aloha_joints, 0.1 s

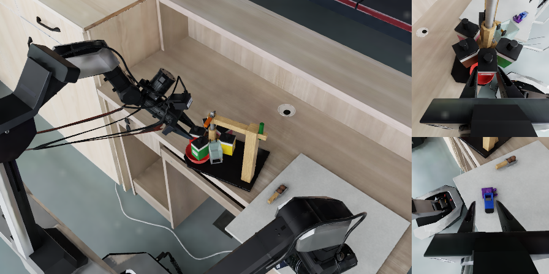R joints -26 140 -55 -9 57 -82, 363 -364 73, 40 71 -58, 87 -49 0, 41. L joints -24 142 -81 -23 -33 31, 460 28 135, 30 -76 -57, -93 -38 2, 34. Camera -151 -547 1073, 50 43 -75, 65 -76 0
[-0.417, 2.482, -1.410, -0.393, -0.581, 0.539, 0.32, -0.447, 2.448, -0.965, -0.156, 0.992, -1.438, 0.38]

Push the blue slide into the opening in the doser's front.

[-0.417, 2.482, -1.410, -0.393, -0.581, 0.539, 0.00, -0.499, 2.491, -1.051, -0.029, 1.007, -1.531, 0.36]
